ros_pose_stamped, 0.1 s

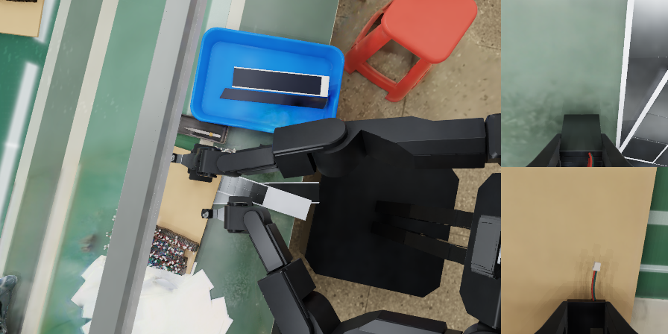R 662 -47 32, 38 3 -92, 6 -100 -1, 23. L 490 68 30, -10 -2 -100, 18 -98 0, 23. Camera 481 -10 1133, 2 -5 -100, -98 -21 0
right_pose: {position: {x: 0.6618, y: -0.0466, z: 0.0323}, orientation: {x: -0.980, y: -0.028, z: -0.195, w: 0.010}}
right_gripper: {position: 0.0228}
left_pose: {position: {x: 0.4899, y: 0.0682, z: 0.0297}, orientation: {x: 0.995, y: 0.090, z: -0.050, w: 0.004}}
left_gripper: {position: 0.0233}

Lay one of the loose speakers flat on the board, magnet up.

right_pose: {position: {x: 0.6614, y: -0.0475, z: 0.0319}, orientation: {x: -0.981, y: -0.025, z: -0.191, w: 0.006}}
right_gripper: {position: 0.0189}
left_pose: {position: {x: 0.4899, y: 0.0682, z: 0.0296}, orientation: {x: 0.995, y: 0.090, z: -0.051, w: 0.005}}
left_gripper: {position: 0.0195}
